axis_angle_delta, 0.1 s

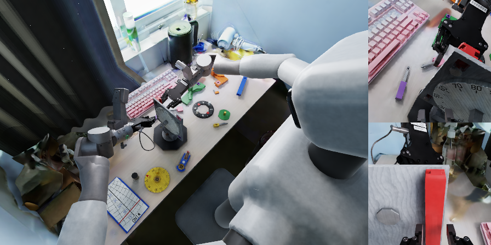R 499 -24 141, -3 97 -25, 100 3 0, 31. L 485 67 147, 21 -79 -57, -84 -45 32, 25. Camera 91 256 798, 37 -36 -85, -69 -72 0

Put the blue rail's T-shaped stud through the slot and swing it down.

right position: -0.5 -1.5 -0.8; rotation: -0.85 -0.35 0.38 3.9; gripper: 3.0
left position: 0.0 0.0 0.0; rotation: 0.53 0.31 0.79 0.1; gripper: 2.6
